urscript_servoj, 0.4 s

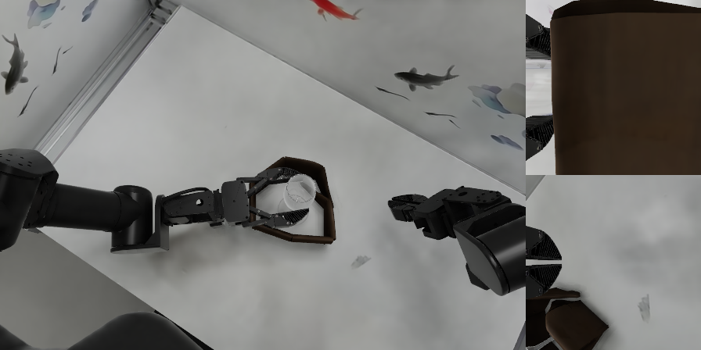R joints -71 -43 97 -88 121 -41 -20, 458 -132 138, 9 42 -90, -89 44 11, 4. L joints -19 39 -82 -66 -145 54 -4, 366 42 173, 64 -77 -1, 77 64 0, 60. Camera 171 10 963, 23 14 -96, 53 -85 0
servoj([-1.2423, -0.7513, 1.6930, -1.5335, 2.1114, -0.7121, -0.3572]) # right
rq_move(245) # right
servoj([-0.3397, 0.6774, -1.4290, -1.1605, -2.5349, 0.9498, -0.0612]) # left
rq_move(108) # left

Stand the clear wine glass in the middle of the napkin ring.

rq_move(247) # right
servoj([-0.3313, 0.6377, -1.4236, -1.0835, -2.5183, 0.9849, -0.0316]) # left
rq_move(134) # left
